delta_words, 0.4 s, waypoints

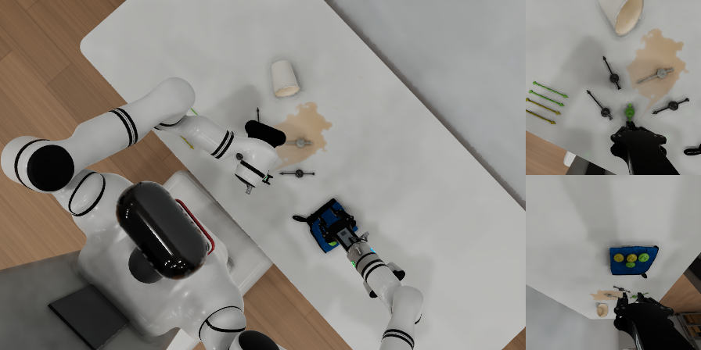R 162 1230 -23, -39 72 58, -83 0 -56, 30. L -22 1313 85, 0 100 0, 92 0 -39, 2. Camera 1321, 0 100 7, 100 0 0

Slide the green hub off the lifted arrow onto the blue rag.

R tipaway 0 close 1 L up 11 tipaway 0 close 2
